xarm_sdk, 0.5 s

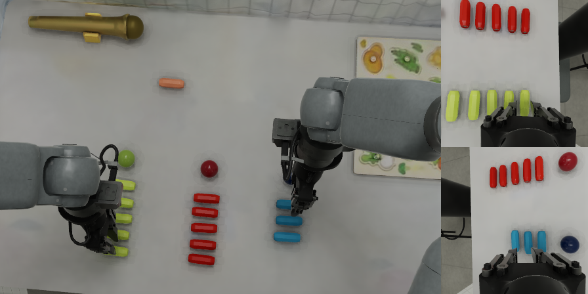R 311 -137 87, -37 6 -93, 93 1 -37, 27. L 214 199 32, -27 -17 -95, -96 -1 28, 27. Camera 118 -16 1331, 23 2 -97, 9 -100 0
right.set_servo_cartesian([311.1, -137.5, 87.0, -158.3, -3.5, 88.9])
right.set_gripper_position(252)
left.set_servo_cartesian([213.9, 198.6, 32.0, 163.6, -9.4, -86.9])
left.set_gripper_position(255)

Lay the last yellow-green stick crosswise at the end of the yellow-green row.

right.set_servo_cartesian([311.1, -137.5, 86.9, -158.3, -3.5, 89.0])
left.set_servo_cartesian([242.4, 198.3, 108.6, 158.3, -3.6, -88.7])
left.set_gripper_position(253)
